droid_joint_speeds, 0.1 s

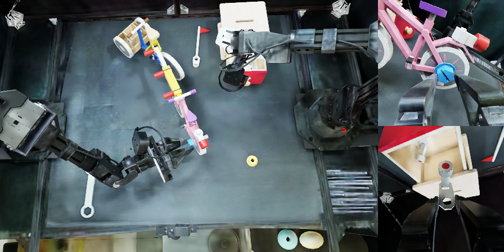R joints -16 -5 25 -35 75 -72, 203 -202 167, 53 -18 -83, 36 93 4, 23. L joints -30 31 32 -58 -74 -5, -85 -24 91, 40 -92 -3, -81 -37 46, 24. Camera -290 -27 914, 30 0 -95, -3 -100 -1

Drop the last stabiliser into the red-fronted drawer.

[-0.01, 0.22, 0.23, -0.10, -0.36, 0.31, 1.00, -0.02, -0.04, 0.04, 0.00, 0.01, -0.67, 1.00]
